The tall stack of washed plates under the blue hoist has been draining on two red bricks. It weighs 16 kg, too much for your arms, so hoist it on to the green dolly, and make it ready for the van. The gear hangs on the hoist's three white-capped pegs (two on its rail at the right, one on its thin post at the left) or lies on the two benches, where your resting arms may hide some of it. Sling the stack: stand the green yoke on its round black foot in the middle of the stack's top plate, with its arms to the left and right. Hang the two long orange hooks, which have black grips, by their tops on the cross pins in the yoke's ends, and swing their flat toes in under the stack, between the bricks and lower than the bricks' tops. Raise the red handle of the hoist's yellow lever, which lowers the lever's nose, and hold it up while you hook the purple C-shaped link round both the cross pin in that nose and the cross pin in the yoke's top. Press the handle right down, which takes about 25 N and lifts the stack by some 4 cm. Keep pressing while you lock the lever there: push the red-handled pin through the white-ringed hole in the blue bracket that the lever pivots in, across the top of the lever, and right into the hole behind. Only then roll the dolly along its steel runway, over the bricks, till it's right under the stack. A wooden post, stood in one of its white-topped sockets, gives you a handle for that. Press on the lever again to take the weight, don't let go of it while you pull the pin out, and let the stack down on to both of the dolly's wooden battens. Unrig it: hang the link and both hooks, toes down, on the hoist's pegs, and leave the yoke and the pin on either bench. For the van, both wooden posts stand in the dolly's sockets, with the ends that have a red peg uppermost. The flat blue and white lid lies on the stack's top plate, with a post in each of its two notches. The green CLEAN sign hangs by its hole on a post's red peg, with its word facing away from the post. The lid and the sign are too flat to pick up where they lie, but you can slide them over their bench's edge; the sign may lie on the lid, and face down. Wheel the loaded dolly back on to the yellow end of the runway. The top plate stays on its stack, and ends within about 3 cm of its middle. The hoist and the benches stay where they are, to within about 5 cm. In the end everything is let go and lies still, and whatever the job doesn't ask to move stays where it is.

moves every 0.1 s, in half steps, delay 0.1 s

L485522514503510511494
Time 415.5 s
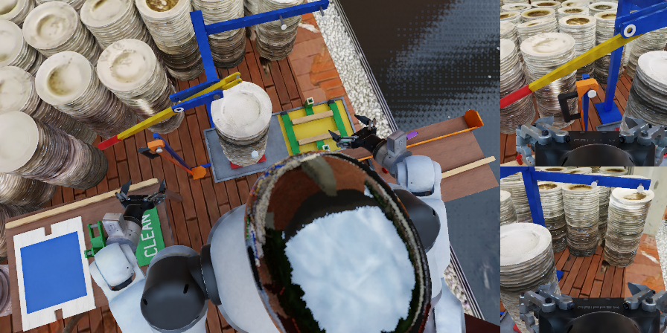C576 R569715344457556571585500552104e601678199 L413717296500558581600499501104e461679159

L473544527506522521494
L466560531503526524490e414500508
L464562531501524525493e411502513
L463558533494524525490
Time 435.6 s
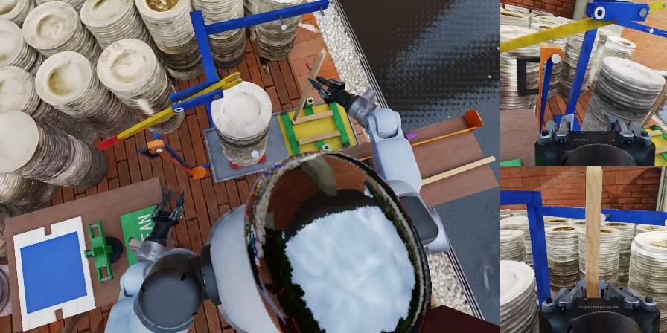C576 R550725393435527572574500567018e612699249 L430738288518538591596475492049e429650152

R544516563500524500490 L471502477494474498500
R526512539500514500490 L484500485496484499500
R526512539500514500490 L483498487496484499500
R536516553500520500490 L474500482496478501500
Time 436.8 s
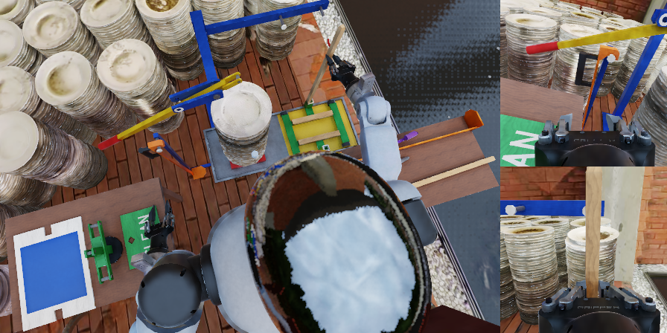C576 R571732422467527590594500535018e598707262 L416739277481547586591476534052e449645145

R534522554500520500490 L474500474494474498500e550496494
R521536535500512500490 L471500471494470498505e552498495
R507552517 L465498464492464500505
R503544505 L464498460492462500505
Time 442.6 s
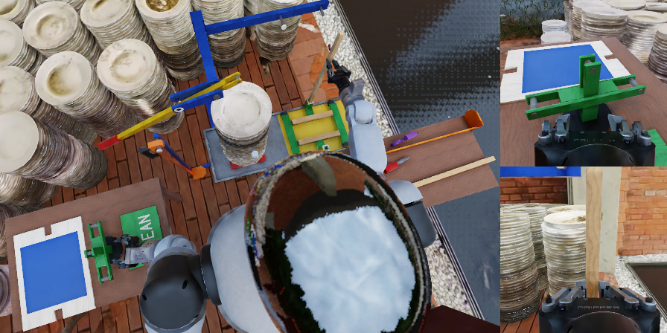C576 R576751428476527593597500525018e591709269 L380737238419558498497499600058e459670154

R499510502
R500508500
R500510500
R500514500
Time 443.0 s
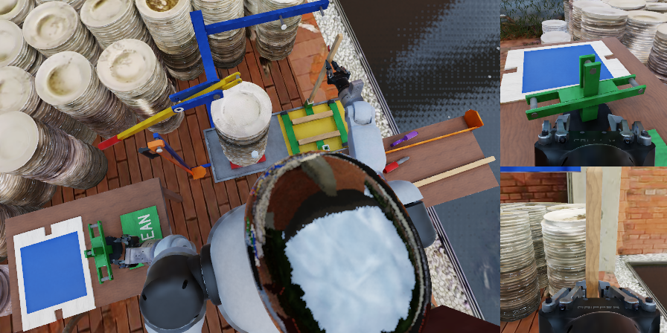C576 R576752428476527593597500525018e591709269 L380737238419558498497499600058e459670154

R500510500
R500510500
R500510500
R500514500
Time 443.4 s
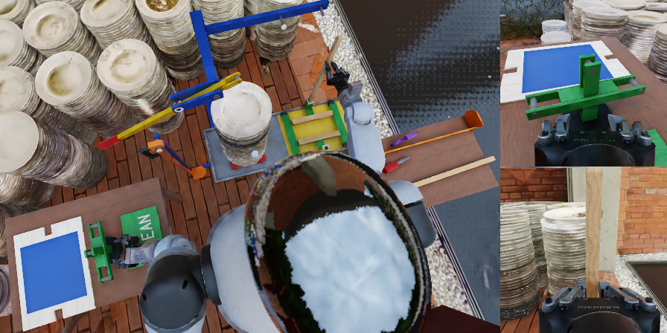C576 R576755428476527593597500525018e591710270 L380737238419558498497499600058e459670154

R500510500
R500510500e508496502
R500510500e510496503
R502512499
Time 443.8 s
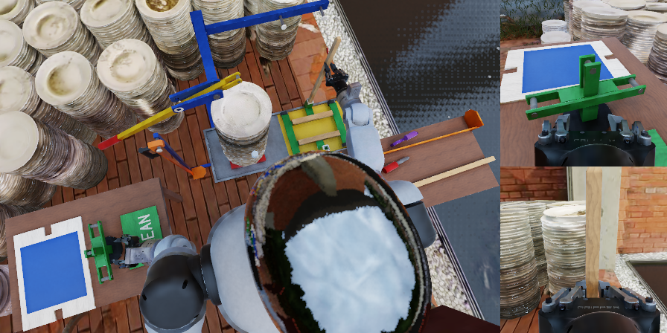C576 R575757428476527593597500525018e591709270 L380737238419558498497499600058e459670154

R502508499
R502508501
R502510501
R502508501
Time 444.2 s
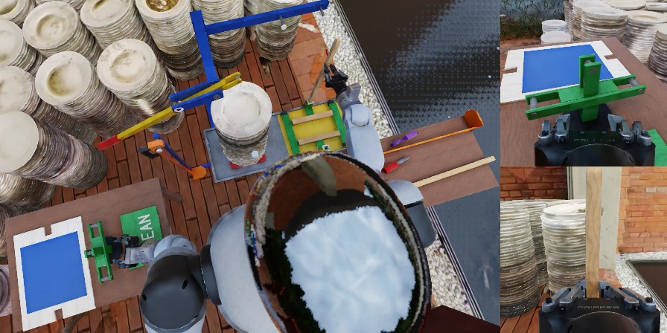C576 R575758428476527593597500525018e591709271 L380737238419558498497499600058e459670154

R502504501
hold
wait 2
R500500500500500500525
R500500500500500500525
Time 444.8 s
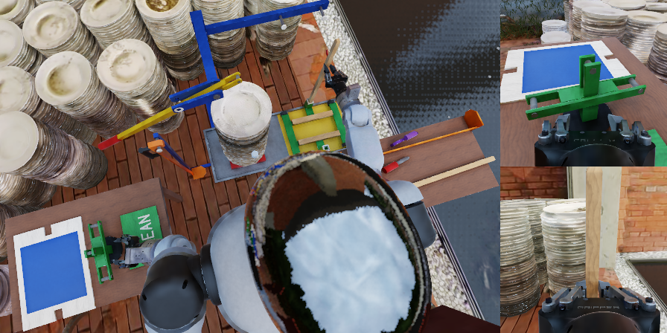C576 R575759428476527593597500525020e591709271 L380737238419558498497499600058e459670154

R500500500500500500522
R501502498498500499506
hold
hold
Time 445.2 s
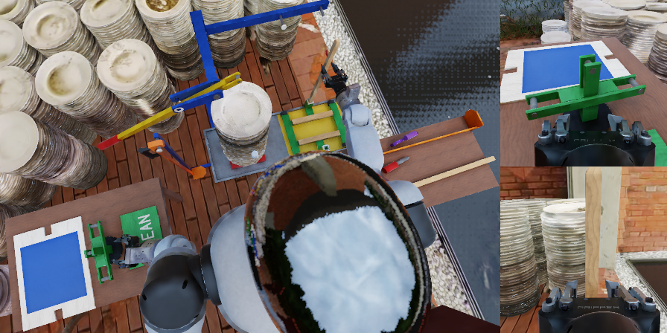C576 R575759428476528593597500525042e591709271 L380737238419558498497499600058e459670154

hold
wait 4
R507492477 L483512501500488500500
R511486457 L468522501500478500500
R512490466 L472514508502484501500
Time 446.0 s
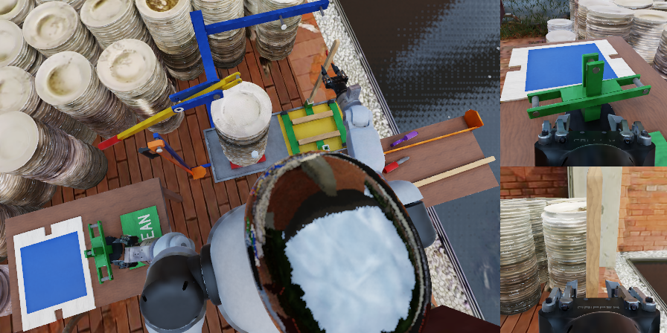C576 R576758424476529593597500525042e592709268 L377739237419558492490500599058e459675157

R508488473 L479512506502486501500e514550538
R509486471504502501500 L481512501500484500500e518550539
R509490469 L479512500500484500500
R506492475 L480510503499488502500
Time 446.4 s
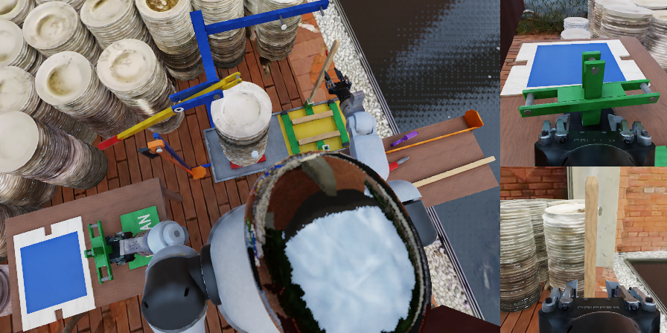C576 R578757418476527593597500525042e594709261 L374742237420558483479499598058e460685164

R503492489 L489506501500494500500
R501496496 L492506500500494500500
L490506499500492500500e513524525
L487506500500490500500e516528530
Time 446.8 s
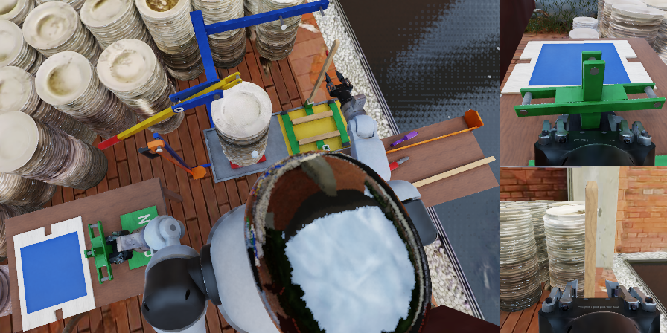C576 R578755417476527593597500525042e595709259 L372744237422558479474500597058e460690168

L488506498500490500500
L488506498499492502500
L488506498499492502500
L492504500500494500500
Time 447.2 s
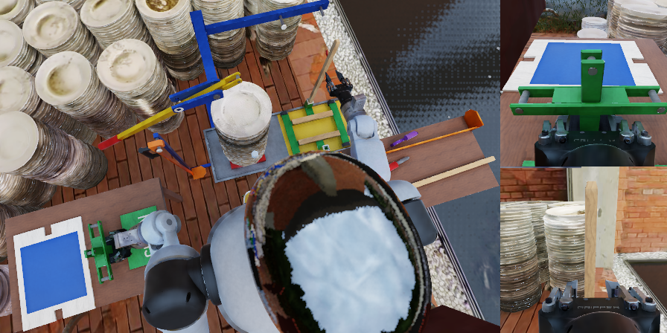C576 R578755417476527593597500525042e594709259 L370745236423558474468500595058e462694173

L494500500500496500460
L498500499500500500460e511506505
L498500499500500500460e511502503
L500500500500500500471
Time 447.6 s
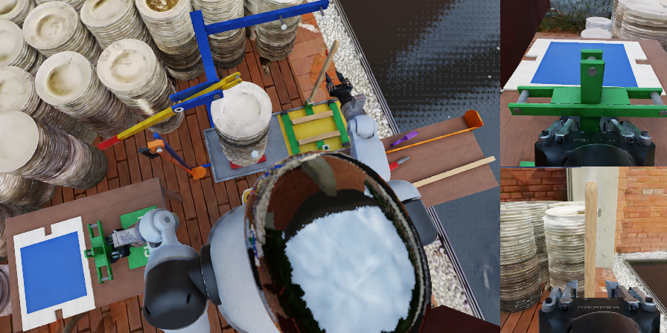C576 R578755417476527593597500525042e594709258 L369745236423558473466499594028e462695174

L499500502500500500473
L500500500500500500473
L500500500500500500473
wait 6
R510488474493490489500 L499476502500516500490
R520478447487482480500 L499454504500530500490
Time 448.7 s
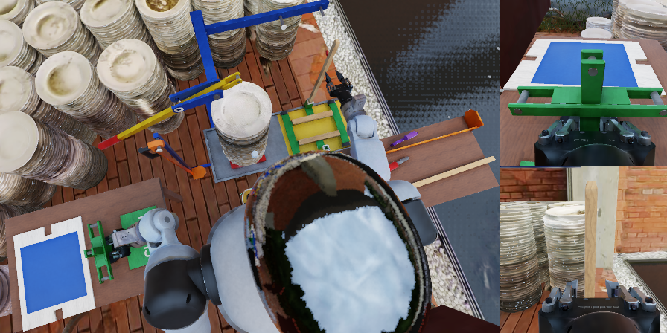C576 R578756414475530592596499527042e597708257 L369745237423559476470500595028e462693172

R522474463493486481500 L496454499499522502490
R511476462494486484500 L510460522499520502490
R514476448489480480500 L526466552501526496490
R518478460493486481500 L524470547503522497490
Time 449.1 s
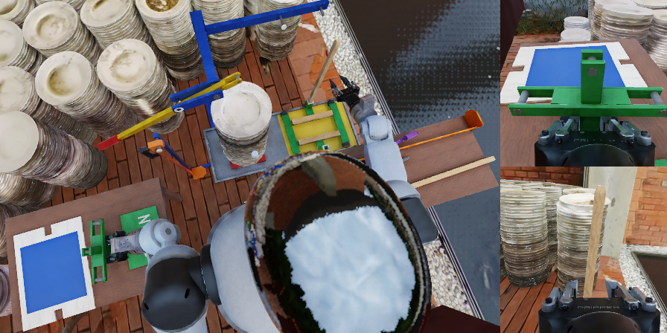C576 R583752404469541586592489538042e607702251 L372739241421561489487501599028e461686165

R514476467494488484495 L524476547502518499490
R511486457490484484495 L533484556501520496490
R521476456491484481500 L540484570504522495490
R512484474495490488500 L522484546502514499490
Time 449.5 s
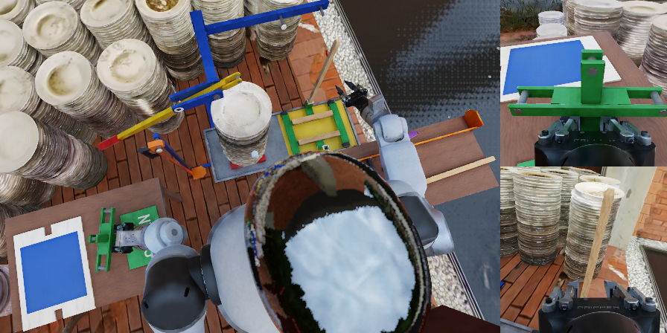C576 R586748397466549580586481547037e617695247 L379737251423564500500501600028e459684164

R509488471495490488500 L524484547502514499490
R515488458492486485500 L531484557502518499490
R522480454491482483500 L539482572505522497490e498514512
R512486472495490488500 L524484547502514499490e505512510
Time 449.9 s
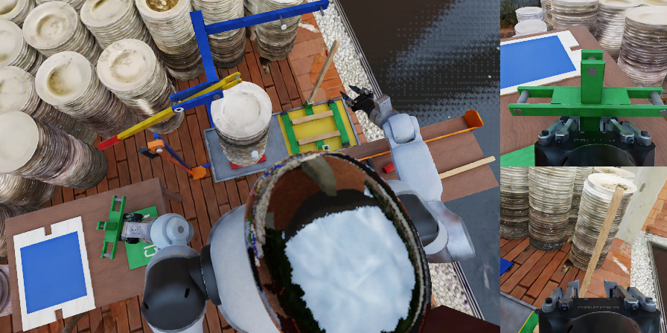C576 R589746389464556574579477556037e624687244 L385736261425566509512500599028e457686165

R514488473495490488500 L524486545503514497490
R515488458492486485500 L531486555502518499490
R526480456491484481500 L541484571505524497490
R511488472495488490500 L526486545504514499490
